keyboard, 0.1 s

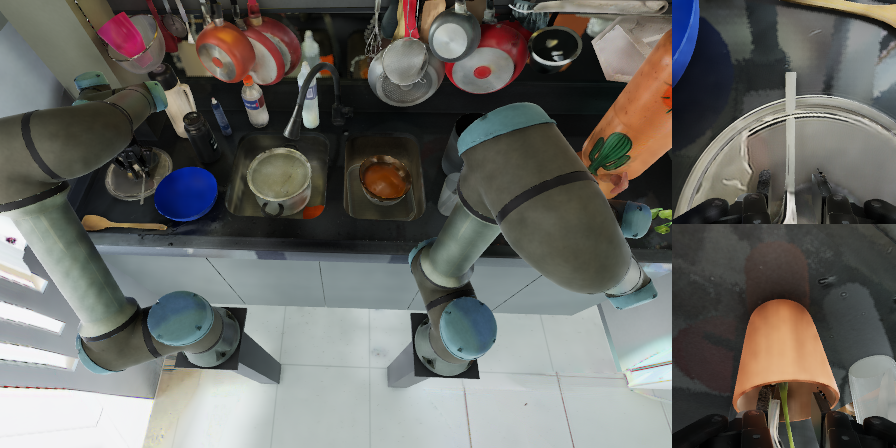R 492 878 546, -39 70 60, -87 -7 -48, 32. L -653 949 701, 5 95 -32, -99 0 -16, 32. Camera 972, -1 88 47, 100 2 0

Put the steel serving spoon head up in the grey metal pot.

R> d7 r16 s11 z2 L> f4 s1 x3
